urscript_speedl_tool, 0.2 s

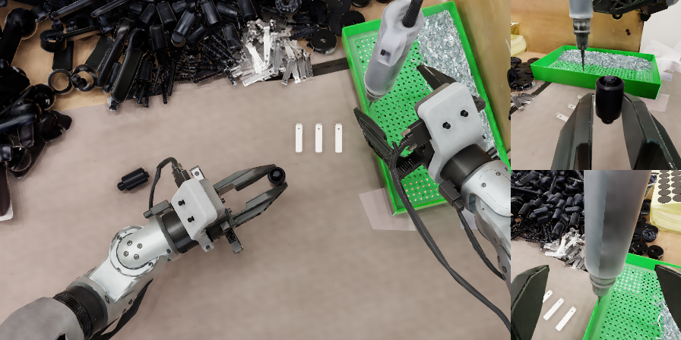R 106 716 245, -54 31 78, 83 3 56, 78. L -25 771 165, 88 1 48, 48 -1 -88, 19. Camera 852, -6 97 22, 100 6 0

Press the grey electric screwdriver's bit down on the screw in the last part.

speedl(in_tool([0.001, 0.000, 0.045, 0.00, 0.00, 0.00]), a=5) # right
rq_move(10) # right
speedl(in_tool([0.000, 0.000, 0.000, 0.00, 0.00, 0.00]), a=5) # left
rq_move(255) # left
